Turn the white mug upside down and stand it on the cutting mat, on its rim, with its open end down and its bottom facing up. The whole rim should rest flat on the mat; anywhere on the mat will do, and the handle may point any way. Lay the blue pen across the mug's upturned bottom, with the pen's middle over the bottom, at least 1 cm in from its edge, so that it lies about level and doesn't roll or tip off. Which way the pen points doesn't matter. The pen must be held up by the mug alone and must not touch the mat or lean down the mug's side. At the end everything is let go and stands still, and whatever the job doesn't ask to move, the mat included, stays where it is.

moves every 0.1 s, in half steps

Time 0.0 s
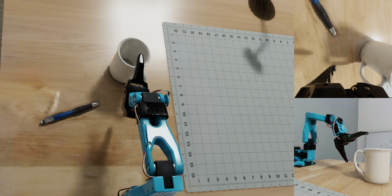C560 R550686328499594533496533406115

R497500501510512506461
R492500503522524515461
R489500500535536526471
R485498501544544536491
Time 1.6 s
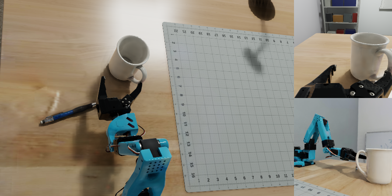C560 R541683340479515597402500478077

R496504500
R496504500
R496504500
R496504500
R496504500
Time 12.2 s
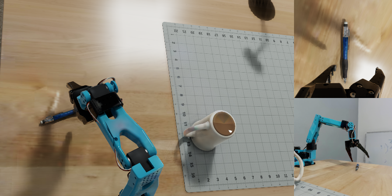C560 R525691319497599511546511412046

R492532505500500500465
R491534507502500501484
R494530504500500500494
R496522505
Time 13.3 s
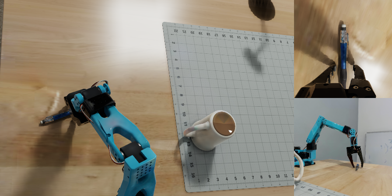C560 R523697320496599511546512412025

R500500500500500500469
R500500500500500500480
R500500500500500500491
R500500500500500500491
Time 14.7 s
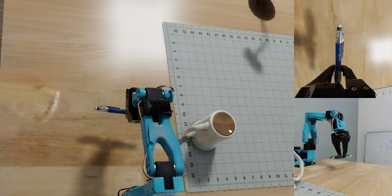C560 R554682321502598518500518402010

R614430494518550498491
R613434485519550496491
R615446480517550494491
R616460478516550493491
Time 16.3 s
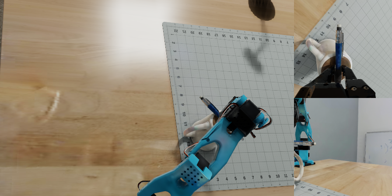C560 R605671319524594524440533428010

R503494497
R503492497
R501498496
hold
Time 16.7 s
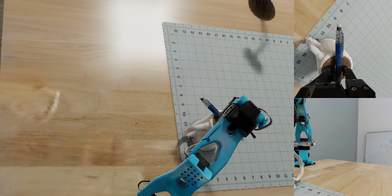C560 R606671319524594524440533427010

hold
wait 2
R506498496500504500491
R510500491
R511502489500506500491
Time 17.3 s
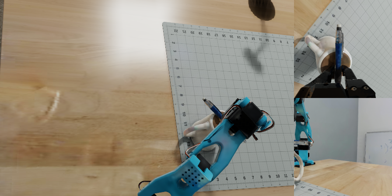C560 R607671318525594524439534429010

R511508489499506502491
R506504496
hold
hold
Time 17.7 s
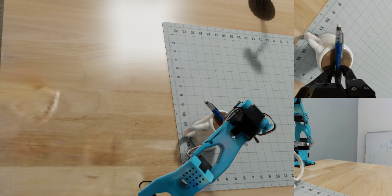C560 R608671317525594523437534430010

hold
R500500500500500500519
R500500500500500500519
R500500500500500500516
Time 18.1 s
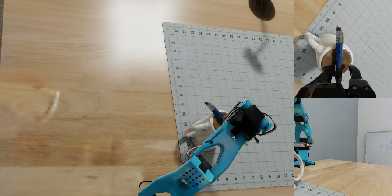C560 R608671317525594523437534430025

hold
hold
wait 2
R497488497
R492478493
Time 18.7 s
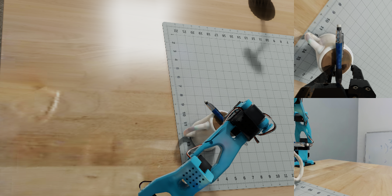C560 R608671317524594522437533430027

R482468487503500499500
R474458484504498495500
R462450483510494491500
R454454487513490488500
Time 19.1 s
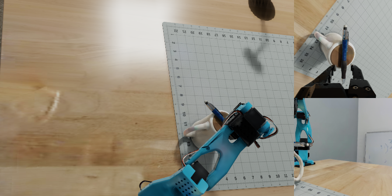C560 R603663313528592527440538430027

R457464494517488485500
R465476497516488487500
R477488498507492494500
R492494499
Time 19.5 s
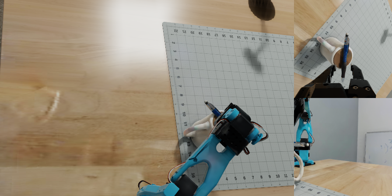C560 R597659313532588536447548430027

R497498501
R496498500
hold
hold
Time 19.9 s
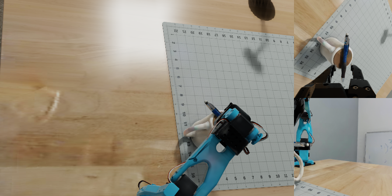C560 R597659313532588536447548430027

hold
hold
hold
hold
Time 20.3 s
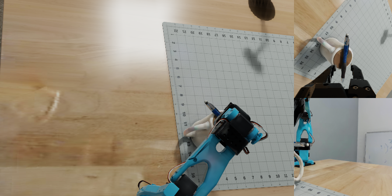C560 R597659313532588536447548430027

hold
hold
hold
hold
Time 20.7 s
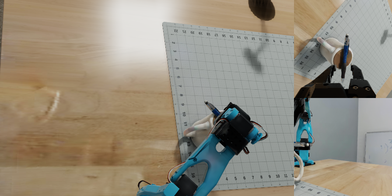C560 R597659313532588536447548430027

done
